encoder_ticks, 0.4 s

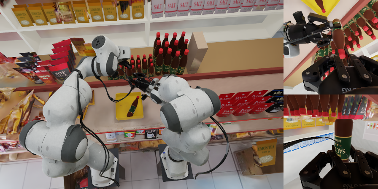R joints -43 -4 59 -156 149 111 -163, 504 22 271, 70 71 0, -71 70 0, 40. L joints -32 -18 11 -132 -13 136 38, 504 21 377, 28 -33 -90, 77 64 1, 20. Camera -161 -16 1234, 47 -3 -88, -8 -100 -1
1555,2007,2725,270,3741,3312,191,40,1687,1839,2173,541,1905,3598,2484,20

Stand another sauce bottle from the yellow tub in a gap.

1555,2007,2725,270,3741,3312,190,68,1688,1838,2173,539,1906,3599,2484,0
